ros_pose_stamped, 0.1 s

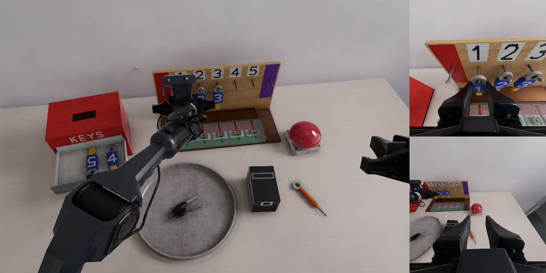R 264 -322 308, 86 -4 -50, -5 -100 -1, 32. L 600 19 117, 85 0 -52, 0 -100 0, 28. Camera 14 24 698, 61 -7 -79, -12 -99 0
right_pose: {position: {x: 0.2636, y: -0.3224, z: 0.3078}, orientation: {x: 0.867, y: -0.024, z: 0.498, w: 0.009}}
right_gripper: {position: 0.0318}
left_pose: {position: {x: 0.6004, y: 0.0190, z: 0.1172}, orientation: {x: -0.873, y: 0.001, z: -0.488, w: 0.002}}
left_gripper: {position: 0.0277}

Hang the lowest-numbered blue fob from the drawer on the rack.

right_pose: {position: {x: 0.2637, y: -0.3224, z: 0.3075}, orientation: {x: 0.867, y: -0.023, z: 0.498, w: 0.009}}
right_gripper: {position: 0.0322}
left_pose: {position: {x: 0.6078, y: 0.0197, z: 0.1162}, orientation: {x: -0.873, y: 0.001, z: -0.487, w: 0.006}}
left_gripper: {position: 0.0000}
